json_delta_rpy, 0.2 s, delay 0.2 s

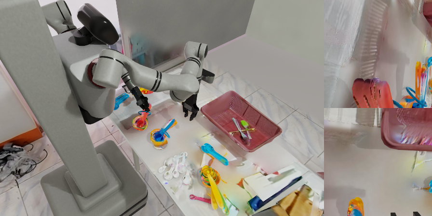R 313 -297 135, -15 -14 -98, 8 -99 13, 28. L 206 -98 68, 6 -78 -62, 18 -60 78, 3. Camera -220 -798 966, 41 55 -73, 80 -60 0

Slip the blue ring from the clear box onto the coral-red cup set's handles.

{"right": {"grip": 0.45}, "left": {"position": {"x": -0.4, "y": 0.2, "z": 0.0}, "grip": 0.00}}
